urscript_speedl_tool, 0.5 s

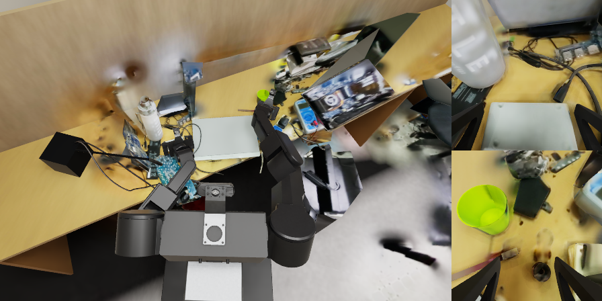R 239 1137 849, 32 70 64, 90 -1 -43, 60. L -227 1173 680, -39 51 76, 91 12 39, 100. Camera 1205, 2 88 47, 100 -2 0

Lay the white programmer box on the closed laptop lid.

speedl(in_tool([-0.017, 0.003, 0.019, -0.01, 0.00, 0.00]), a=5) # right
rq_move(101) # right
speedl(in_tool([-0.011, -0.002, 0.007, -0.11, -0.01, -0.18]), a=5) # left
rq_move(1) # left
